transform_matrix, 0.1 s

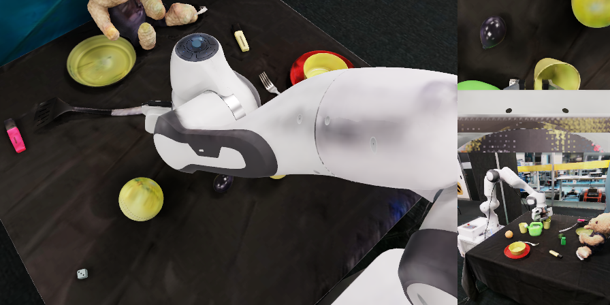R 584 54 87, 5 8 -100, 64 76 9, 26. Camera 244 245 761, 35 -30 -89, -64 -77 1
matrix: -0.764 0.644 0.049 0.584 0.646 0.760 0.078 0.054 0.013 0.091 -0.996 0.087; gripper: 0.026

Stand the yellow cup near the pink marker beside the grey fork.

matrix: -0.765 0.641 0.062 0.586 0.644 0.761 0.081 0.056 0.005 0.102 -0.995 0.076
